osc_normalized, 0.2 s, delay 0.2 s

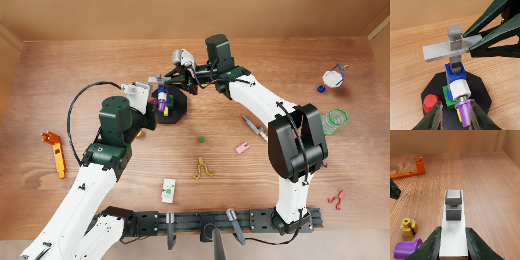R 429 106 196, 3 96 -28, 100 -3 -1, 20. L 355 158 202, 82 -27 -50, -31 -95 1, 24. Camera 61 25 785, 32 0 -95, -2 -100 -1

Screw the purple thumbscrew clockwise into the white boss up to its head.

[0.000, 0.000, -0.031, 0.000, 0.000, 0.000, 0.85, 0.000, 0.000, 0.000, 0.000, 0.000, 0.000, 0.51]
